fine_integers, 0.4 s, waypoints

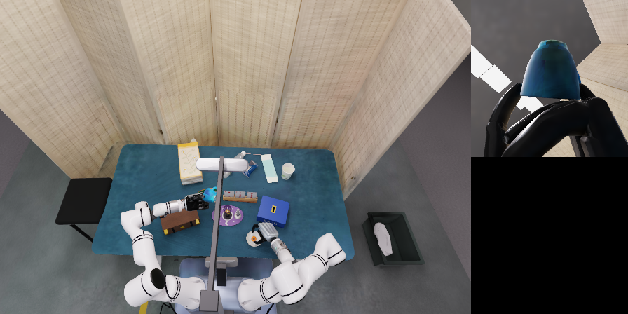R 292 -156 45, -14 80 -59, 98 18 0, 43, tips -25 98 119, -42 131 139, -43 79 93, -54 79 74, -68 84 61. L 413 77 289, 26 -53 81, 49 -65 -58, 60, tips 35 83 128, 53 137 138, 49 78 87, 63 78 74, 72 83 55. Camera -123 -33 1402, 56 -2 -83, 0 -100 2
29168,-15649,4549,-14783,-17739,-7608,4333,-2489,9796,11919,-4155,13149,13923,-4286,7943,9261,-5440,7912,7441,-6834,8409,6129,41302,7749,28893,-1281,8204,-24214,5989,3542,8298,12802,5303,13727,13802,4945,7797,8659,6312,7799,7365,7214,8347,5462

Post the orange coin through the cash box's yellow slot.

29093,-15638,931,-14745,-17706,-7590,3963,-2490,9792,11923,-4155,13156,13924,-4281,7941,9253,-5431,7910,7426,-6834,8409,6129,41313,7748,28903,-1288,8215,-24224,4846,3547,8279,12814,5303,13729,13802,4944,7797,8658,6311,7799,7365,7210,8346,5457
